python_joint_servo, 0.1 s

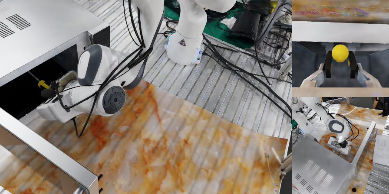R joints -6 30 -3 -113 -66 121 0, 558 -249 106, -10 -80 -60, 99 -12 -1, 26. Camera 890 200 784, -57 -22 -79, -50 86 13
arm.servo_j([-0.103, 0.520, -0.053, -1.980, -1.154, 2.110, 0.006])
arm.gripper.move(0.026)

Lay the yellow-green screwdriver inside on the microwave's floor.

arm.servo_j([-0.129, 0.602, -0.091, -1.883, -1.201, 2.133, -0.011])
arm.gripper.move(0.000)
